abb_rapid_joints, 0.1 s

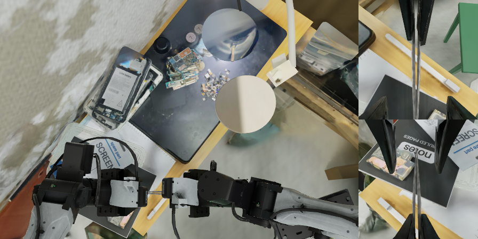R joints 56 80 30 12 -13 -9, 172 17 92, 25 77 -59, 95 -31 -1, 7. L joints -26 91 53 -46 43 79, 196 90 84, -23 -64 -73, -95 30 4, 54. Camera 178 -8 960, 17 -6 -98, -31 -95 0
T_ROB_R: MoveAbsJ [56.5,79.6,30.5,12.1,-12.5,-8.7], vmax, fine, tool0;
T_ROB_R: g_MoveTo 7.3;
T_ROB_L: MoveAbsJ [-25.8,91.1,52.6,-46.3,42.8,79.2], vmax, fine, tool0;
T_ROB_L: g_MoveTo 53.9;

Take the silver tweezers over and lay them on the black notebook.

T_ROB_R: MoveAbsJ [56.6,79.5,30.6,12.2,-12.5,-8.9], vmax, fine, tool0;
T_ROB_R: g_MoveTo 0.0;
T_ROB_L: MoveAbsJ [-25.9,90.7,53.5,-46.1,43.2,78.9], vmax, fine, tool0;
T_ROB_L: g_MoveTo 54.4;
